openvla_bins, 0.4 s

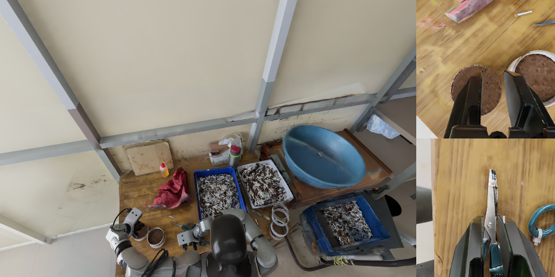R -90 522 960, -39 70 60, -29 -71 64, 11. L -323 415 929, 30 20 93, 85 39 -36, 19. Camera 1079, 0 -68 -74

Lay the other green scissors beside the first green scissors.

128 128 128 128 128 128 0 128 128 128 128 128 128 61
